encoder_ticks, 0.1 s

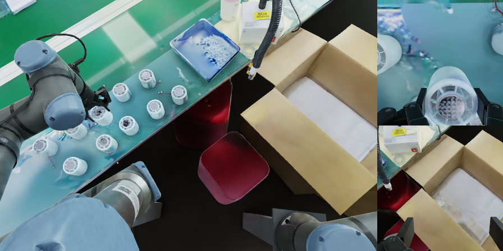R joints -73 -55 -111 -76 82 14, 379 -370 425, 48 -1 -88, 0 -100 1, 87. L joints -54 -73 -140 -57 90 -8, 323 378 96, 0 0 -100, 70 -72 0, 57. Camera 69 2 763, 33 9 -94, 11 -99 -6
1214,1425,784,1178,2977,2209,87,1439,1217,454,1398,3074,1951,57

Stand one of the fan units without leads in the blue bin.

1214,1425,784,1178,2977,2209,87,1395,1161,525,1383,3074,1904,16
